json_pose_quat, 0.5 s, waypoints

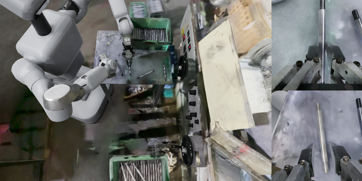R 245 71 61, -31 29 -91, 71 70 -2, 28. L 371 184 25, 24 -44 -87, -88 -47 0, 12. Camera 639 -365 1113, -13 33 -94, 93 37 0
{"right": {"position": [0.245, 0.071, 0.061], "rotation": [0.204, -0.379, -0.899, -0.077], "gripper": 0.028}, "left": {"position": [0.371, 0.184, 0.025], "rotation": [0.133, 0.829, -0.495, 0.222], "gripper": 0.012}}

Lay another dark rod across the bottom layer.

{"right": {"position": [0.337, -0.034, 0.124], "rotation": [0.188, -0.591, -0.775, -0.124]}, "left": {"position": [0.347, 0.179, 0.062], "rotation": [0.156, 0.772, -0.580, 0.209], "gripper": 0.000}}
